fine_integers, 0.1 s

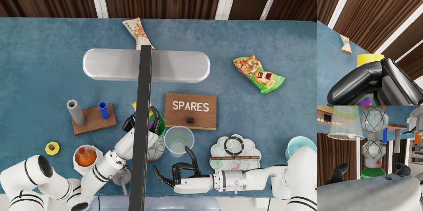R 310 -55 181, 83 49 -26, -51 86 -1, 99, tips -2 74 140, -10 163 144, -18 70 92, -34 75 80, -51 77 69. L 416 23 273, 95 -16 -26, 3 -80 59, 43, tips 0 93 124, 16 132 147, 20 69 88, 37 74 78, 53 77 69. Camera 7 -18 1209, 42 0 -91, 0 -100 0
31006,-5534,18072,-4958,17814,3687,9895,-213,7401,13969,-981,16262,14428,-1792,6955,9239,-3436,7474,8033,-5052,7704,6919,41605,2311,27328,21002,5325,15199,4332,-48,9344,12371,1644,13190,14696,2046,6878,8752,3707,7367,7774,5311,7747,6905

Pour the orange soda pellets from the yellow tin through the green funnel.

30990,-5551,18075,-4961,17820,3683,10357,-213,7433,13956,-985,16233,14438,-1792,6955,9239,-3436,7474,8033,-5052,7704,6919,41299,2117,27272,20792,4962,15822,2826,-47,9339,12377,1643,13237,14699,2046,6878,8752,3707,7367,7774,5310,7747,6902
